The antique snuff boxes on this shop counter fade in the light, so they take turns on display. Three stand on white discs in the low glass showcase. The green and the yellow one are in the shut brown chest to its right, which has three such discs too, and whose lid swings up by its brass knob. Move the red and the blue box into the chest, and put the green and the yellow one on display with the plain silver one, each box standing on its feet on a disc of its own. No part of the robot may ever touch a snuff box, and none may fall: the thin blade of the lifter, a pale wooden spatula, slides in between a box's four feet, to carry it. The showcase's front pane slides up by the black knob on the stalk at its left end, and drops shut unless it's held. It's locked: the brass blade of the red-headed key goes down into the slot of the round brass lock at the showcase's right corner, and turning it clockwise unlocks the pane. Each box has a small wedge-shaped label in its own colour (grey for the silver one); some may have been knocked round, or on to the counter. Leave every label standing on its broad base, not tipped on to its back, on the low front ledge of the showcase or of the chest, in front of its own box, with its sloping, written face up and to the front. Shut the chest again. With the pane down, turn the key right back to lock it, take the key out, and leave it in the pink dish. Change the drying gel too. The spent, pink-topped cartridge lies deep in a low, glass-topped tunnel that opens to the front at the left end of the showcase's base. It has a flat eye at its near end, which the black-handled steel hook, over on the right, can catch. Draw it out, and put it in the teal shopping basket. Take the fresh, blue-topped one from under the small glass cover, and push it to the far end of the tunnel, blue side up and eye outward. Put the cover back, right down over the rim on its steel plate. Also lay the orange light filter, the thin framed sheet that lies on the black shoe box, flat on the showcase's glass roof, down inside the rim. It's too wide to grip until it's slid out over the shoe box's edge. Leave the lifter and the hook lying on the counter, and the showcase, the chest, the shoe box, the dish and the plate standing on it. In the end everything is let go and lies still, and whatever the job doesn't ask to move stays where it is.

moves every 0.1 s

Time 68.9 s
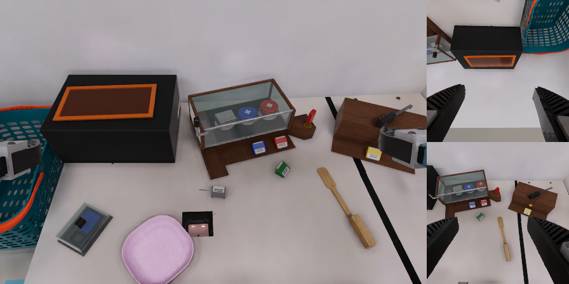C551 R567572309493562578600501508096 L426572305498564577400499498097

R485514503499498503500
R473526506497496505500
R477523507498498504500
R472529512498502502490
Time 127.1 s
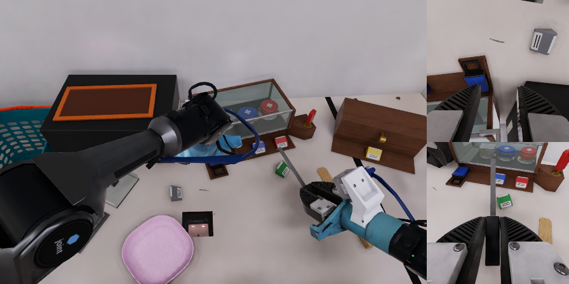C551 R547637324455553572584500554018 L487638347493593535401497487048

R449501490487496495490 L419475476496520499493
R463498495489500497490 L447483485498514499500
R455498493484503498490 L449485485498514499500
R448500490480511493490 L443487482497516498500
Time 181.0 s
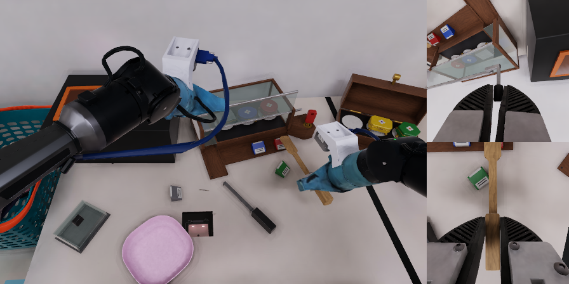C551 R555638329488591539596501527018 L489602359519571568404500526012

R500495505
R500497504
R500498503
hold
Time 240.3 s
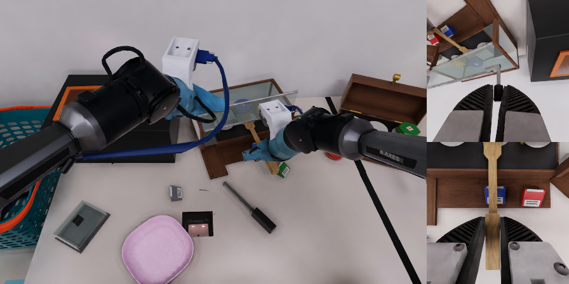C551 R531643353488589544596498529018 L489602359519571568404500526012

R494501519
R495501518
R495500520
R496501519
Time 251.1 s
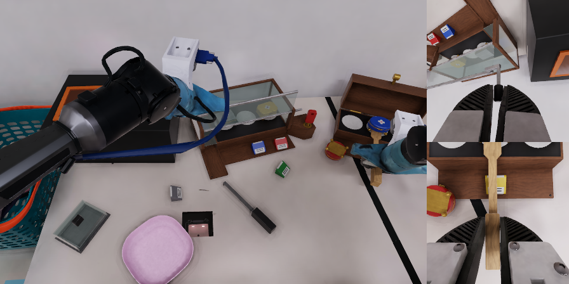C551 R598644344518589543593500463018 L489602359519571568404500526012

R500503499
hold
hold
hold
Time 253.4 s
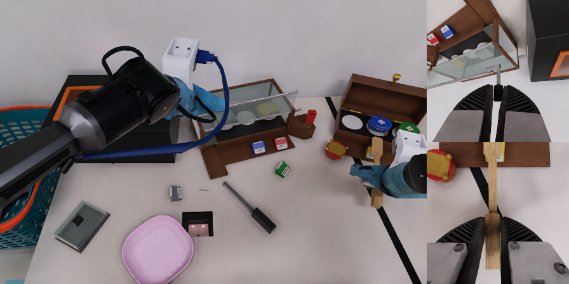C551 R592643330518589543593499463018 L489602359519571568404500526012

R499497499
R500498500
hold
hold
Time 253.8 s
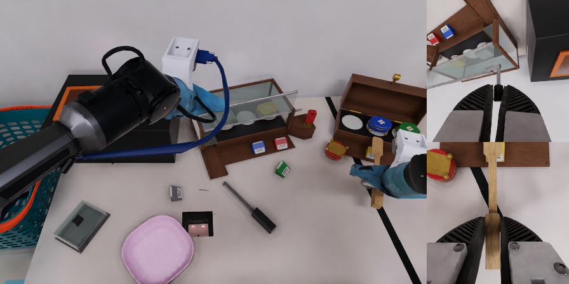C551 R592643330518589543593499463018 L489602359519571568404500526012

hold
R508495494
R517491488
R529492484
R536497483
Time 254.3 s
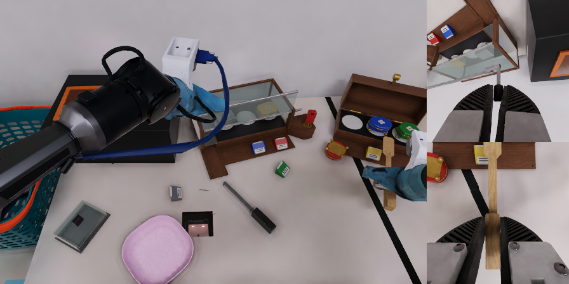C551 R598640326519588543593499463018 L489602359519571568404500526012

R536501489498500502490
R535503494
R524505505498499502490
R515507512
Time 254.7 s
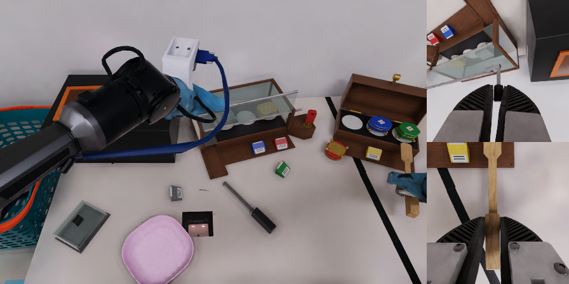C551 R608641324517590541593499464018 L489602359519571568404500526012

R506510511
R503511508
R503507507
R503504505
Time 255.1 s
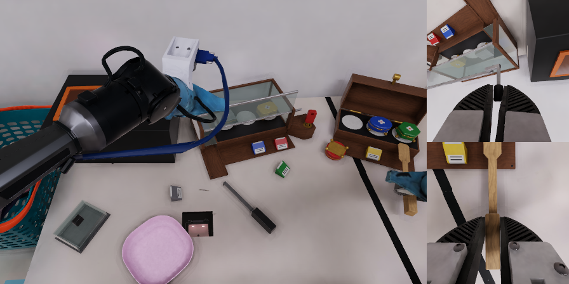C551 R609643326516590541593500464018 L489602359519571568404500526012

R502503503
R501503502
R502503505
R503504507
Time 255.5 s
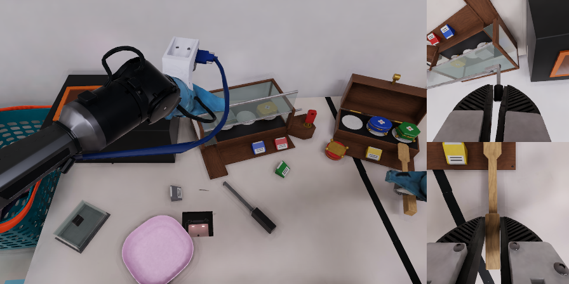C551 R609644326516590541593500464018 L489602359519571568404500526012

R504503510
R505501512
R505501513
R505501513
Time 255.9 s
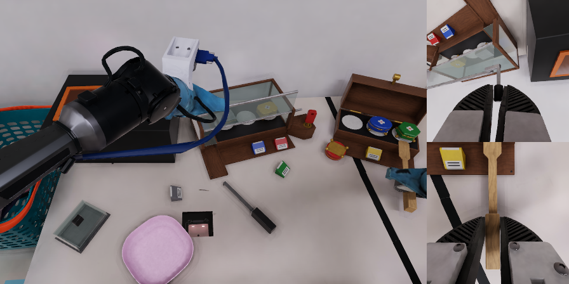C551 R611644329516590541593500464018 L489602359519571568404500526012

R505500515
R505500516
R506499517
R506499518
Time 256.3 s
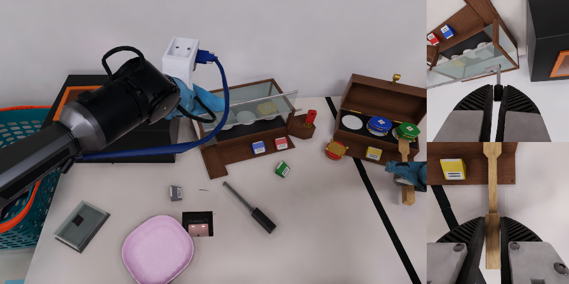C551 R612644333516590541593501463018 L489602359519571568404500526012

R507499518
R507499518
R507498517
R506498517
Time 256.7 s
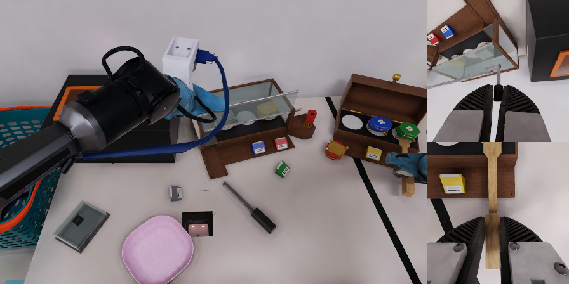C551 R614644338516590541593501463018 L489602359519571568404500526012

R504499512
R502500507
R502497502
R502494501501500499490
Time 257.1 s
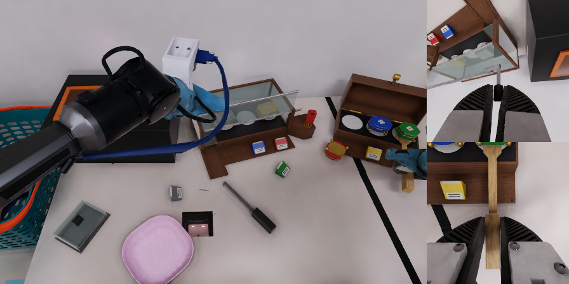C551 R615644340516590541593501463018 L489602359519571568404500526012

R502489501
R502485501503500498490
R501487501503500498490
R502490502503500499490
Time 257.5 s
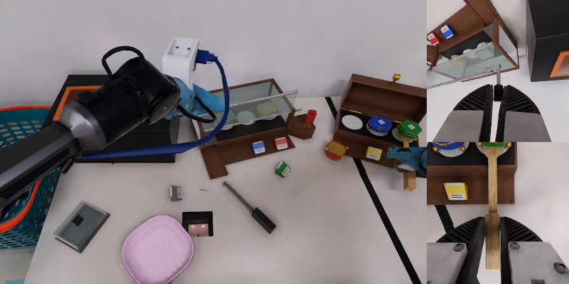C551 R615642340516589542593500463018 L489602359519571568404500526012

R502494502
R501495502
R501495502
R501496502
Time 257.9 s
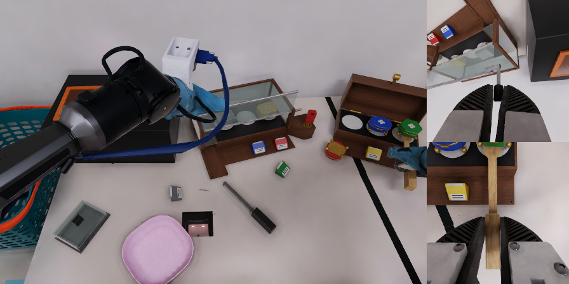C551 R615641340517589543593500464018 L489602359519571568404500526012

R501496502
R501497501
R501497501
R502498501
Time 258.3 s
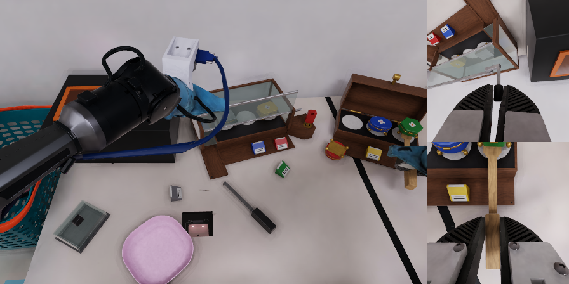C551 R615641340517588544593500464018 L489602359519571568404500526012

hold
hold
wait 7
R495500486
R490500473498500500490
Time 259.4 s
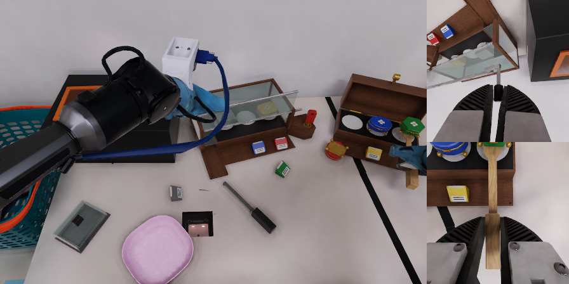C551 R615640339517588544593500463018 L489602359519571568404500526012

R484500458
R480501449496500501490
R473501444496497501490
R466500443497495501490
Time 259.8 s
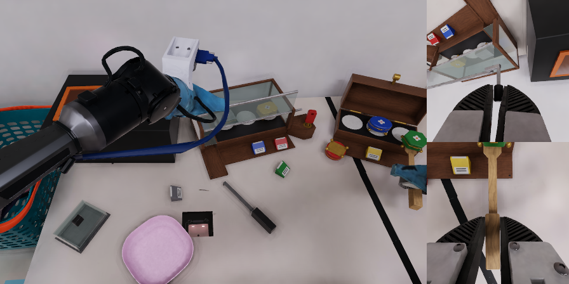C551 R608637324517589543593500464018 L489602359519571568404500526012

R449500471497486501490
R435502499498479501490
R426502518498474501490
R426502521499474500490
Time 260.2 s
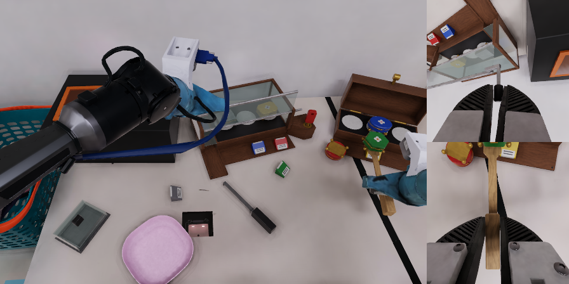C551 R587637324505589545599501486018 L489602359519571568404500526012

R427502516499477499490
R428502512499479499490
R429503504500482499490
R430503498500484499490
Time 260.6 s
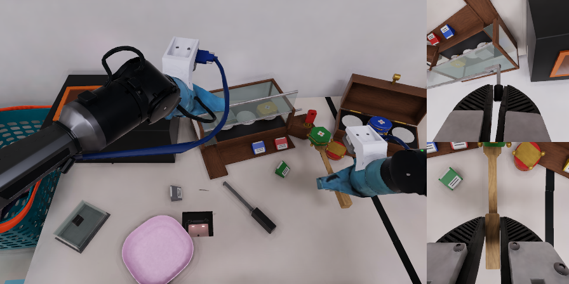C551 R563637327494590544599501511018 L489602359519571568404500526012

R431503495501486499490
R432503494501486499490
R442503509501489499490
R451503524501492500490
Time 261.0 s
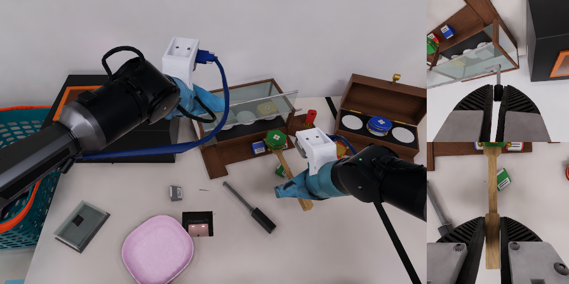C551 R542638327488590542597501525018 L489602359519571568404500526012

R466503539502496500490
R476503545
R483504544
R487504541
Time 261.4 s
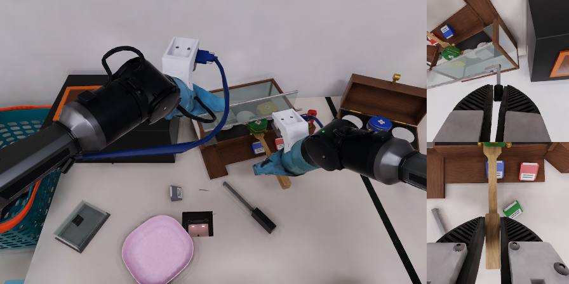C551 R534638341488589543596500528018 L489602359519571568404500526012

R488504538
R488504537
R489504534
R490505530
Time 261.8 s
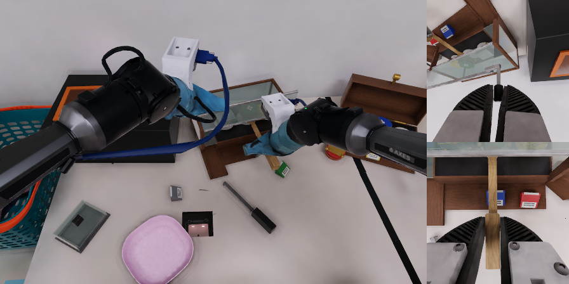C551 R530639354487589544596500528018 L489602359519571568404500526012

R495505517
R498505507
R501508500
R501512499
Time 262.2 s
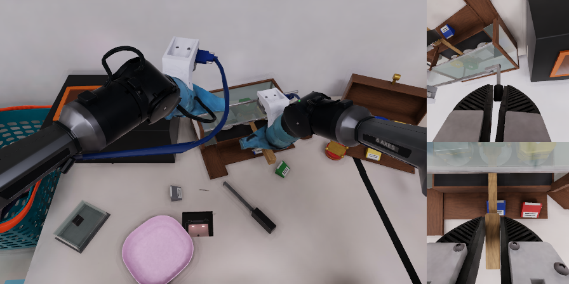C551 R529640357487589544596500528018 L489602359519571568404500526012

R501513499
R501514499498500499490
R501513499
R502513499
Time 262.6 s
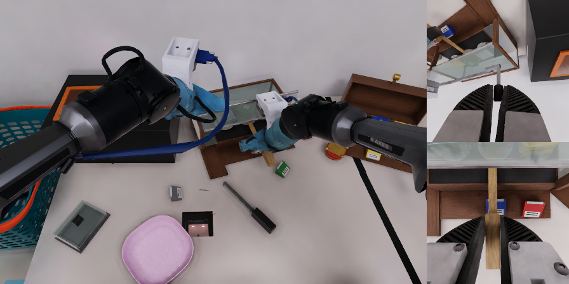C551 R529642357487590543596500528018 L489602359519571568404500526012

R501510499
R501507499
R501506498
R501507498
R501507498
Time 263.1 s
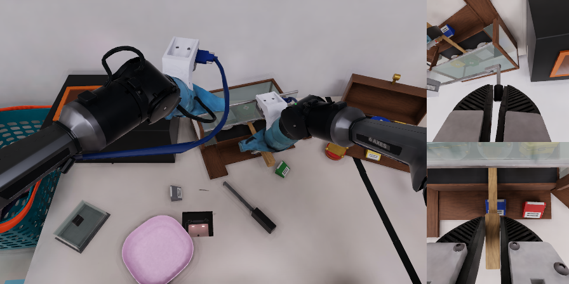C551 R529643358487590543596500528018 L489602359519571568404500526012

R501506498
R501505498
R501503499
hold
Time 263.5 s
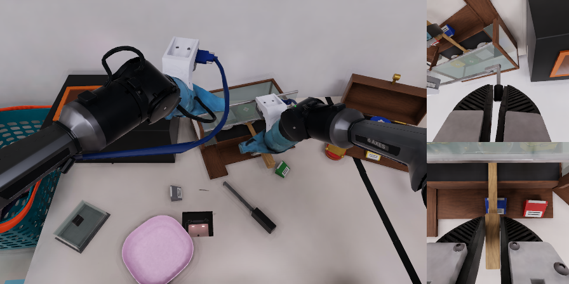C551 R530644357487590542596500528018 L489602359519571568404500526012

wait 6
R500498499
R500495498
R500494497
R500492496501500500490
R501492494
R502493492
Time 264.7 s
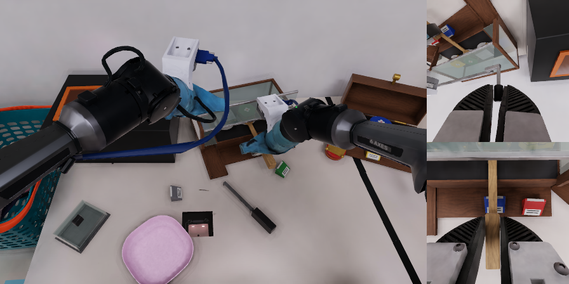C551 R530644356488590542596500528018 L489602359519571568404500526012

R501494494
R499494497
R499496499
R499499500500499500490
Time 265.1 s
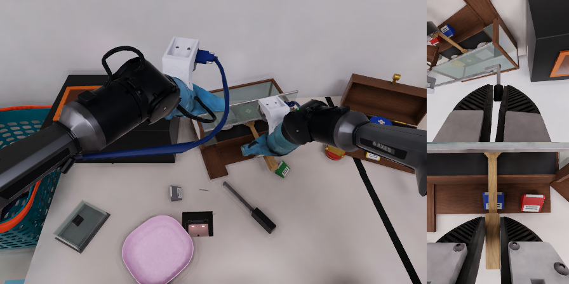C551 R531644355488590542596500527018 L489602359519571568404500526012

R499501500
R498503500
R497502500
R497502500
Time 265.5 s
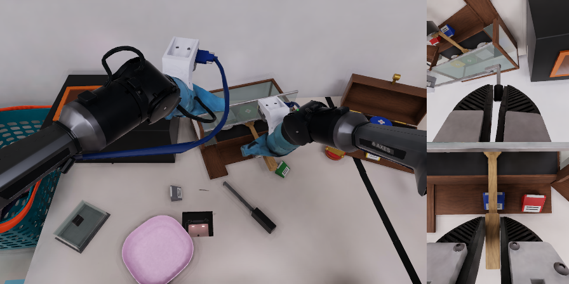C551 R531644355488590542596500528018 L489602359519571568404500526012

R498501499
R498501499
R498500499
R498500499
R498500499
hold
R500500495
R502499491
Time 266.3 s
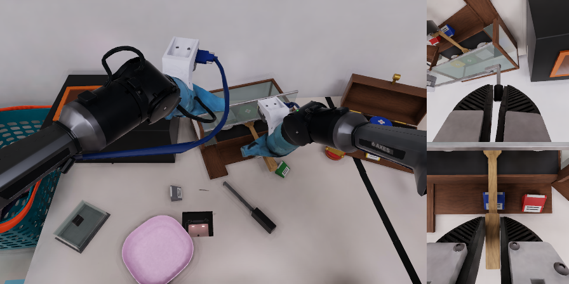C551 R531645355488590542596500528018 L489602359519571568404500526012

R504498485
R506498479
R507498477
R508498476
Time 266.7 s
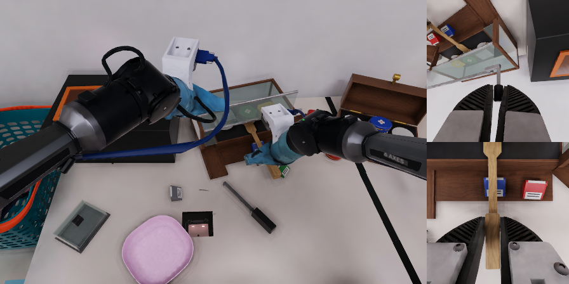C551 R532645349488590542596500529018 L489602359519571568404500526012

R508498476
R508497476
R507494479
R507490481
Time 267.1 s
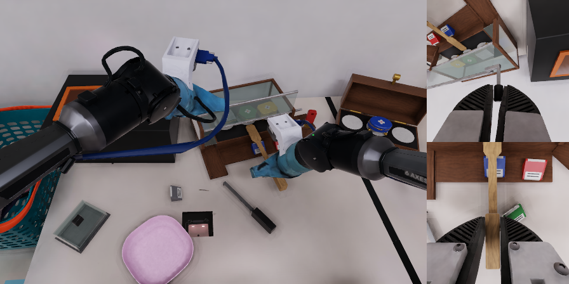C551 R535644341488590542596500529018 L489602359519571568404500526012

R504491488
R503493494
R502497497
R502498497
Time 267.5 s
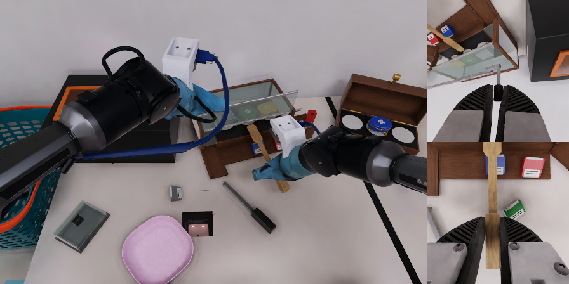C551 R535643340487590543596500529018 L489602359519571568404500526012

R502498497
R502498498
R502498498
R501499499
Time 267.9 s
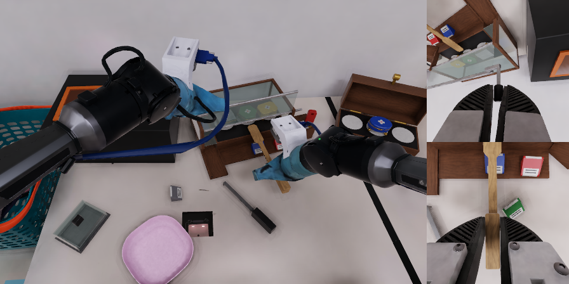C551 R535642339488590543596500528018 L489602359519571568404500526012

hold
hold
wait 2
R504497487
R508494475
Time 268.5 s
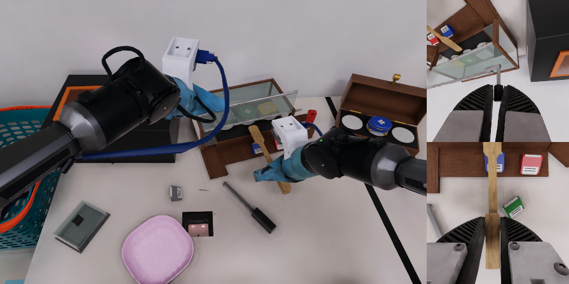C551 R536642337488590543596500528018 L489602359519571568404500526012

R516492463499506500490
R521491458499513500490
R525495470499525500490
R526499483499534500490
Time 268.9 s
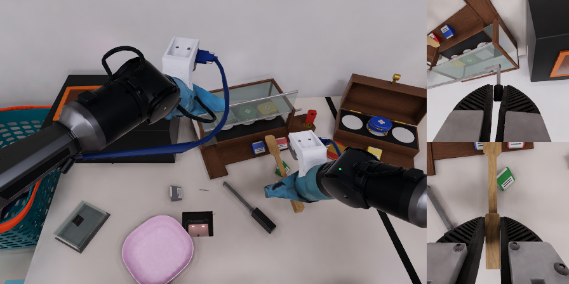C551 R542639325495590544599500512018 L489602359519571568404500526012

R527504496499540500490
R527506500500542501490
R526515507499534501490 L500512500
R523522514498525502490 L500524501
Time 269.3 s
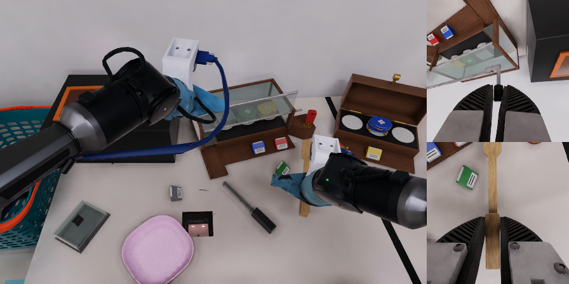C551 R550642325512590542596501471018 L489604359519571568404500526012

R517523517498513503490 L500536501
R512522517499506504490 L500542501
R505515512500502503490 L500538501499499501490
R503510506 L500531501
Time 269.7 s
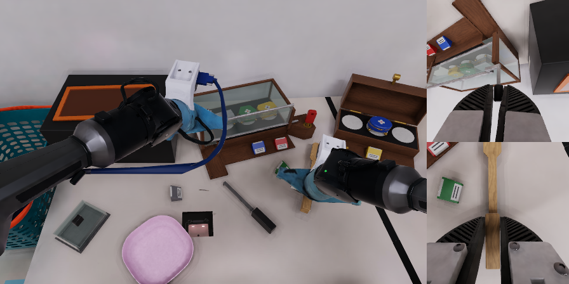C551 R553647329512591540592504462018 L489614359519570569404501526012

R501506502 L500519501
R502505501 L499512500
R502505501 L499508500
R502505501 L499507500
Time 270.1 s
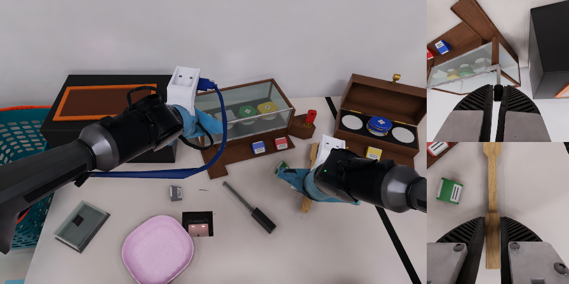C551 R554647329512591540592504462018 L489617359519570569403500526012

R501503500 L499506500
L499506500
L500505500
L500504500
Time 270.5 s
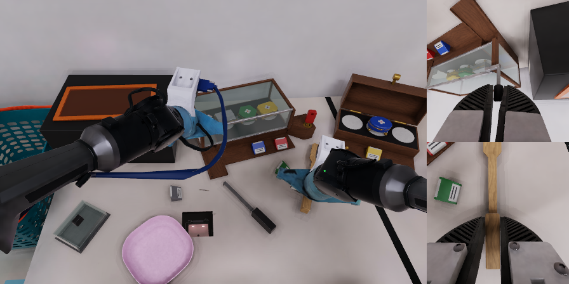C551 R554648329513591539593504462018 L489617359518570568403500526012

L500503500
hold
hold
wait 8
L499499500500500500525
